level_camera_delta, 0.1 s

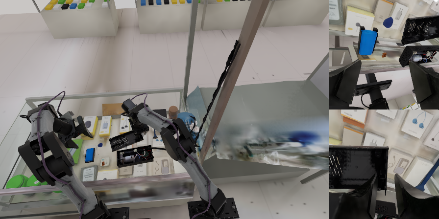R -148 838 509, -13 95 28, 91 1 42, 29. L -418 748 418, 30 92 24, 83 -38 42, 86. Camera 861, -1 77 63, 100 2 0

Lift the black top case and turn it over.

R503505496499501499499 L511493504501494490501
